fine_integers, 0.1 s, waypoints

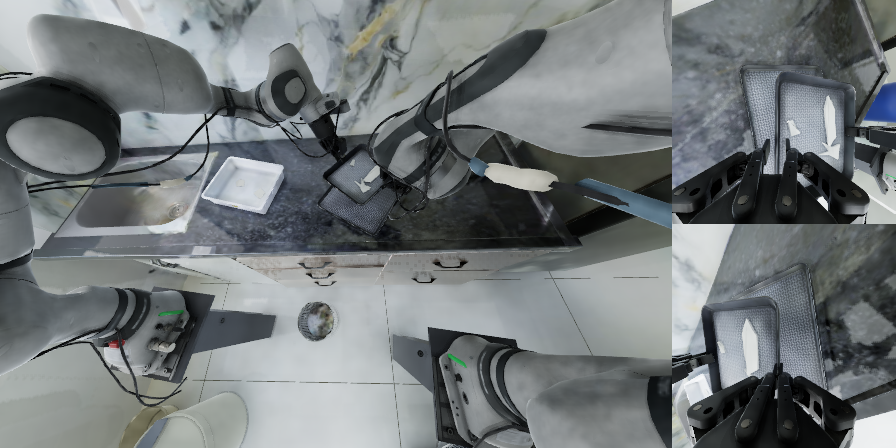R 493 -204 127, 25 34 -91, -54 -73 -42, 4. L 604 -40 132, -13 -43 -90, -54 -72 42, 28. Camera 61 -130 659, 45 12 -89, 13 -99 -7
49302,-20431,12735,-25807,8572,-1893,372,60445,-3994,13198,25569,-8047,91,2849

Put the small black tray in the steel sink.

49321,-20489,12787,-25905,8460,-1896,1,61035,-4308,12587,25548,-8085,361,33
